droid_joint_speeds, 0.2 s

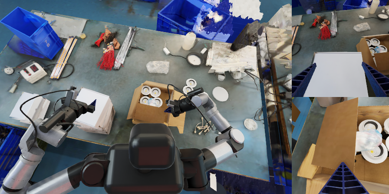R joints -37 -68 29 -101 -108 70 -147, 350 -160 174, -2 70 -72, 99 -8 -10, 0. L joints 66 78 102 -141 107 51 74, 342 313 454, 79 -22 -57, -30 -95 -5, 103. Camera 24 6 1213, 39 -2 -92, -1 -100 2

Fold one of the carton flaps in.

[-0.02, 0.11, 0.06, 0.13, 0.07, -0.01, -0.08, 1.00, 0.00, 0.00, 0.00, 0.00, 0.00, 0.00, 0.00, 0.00]
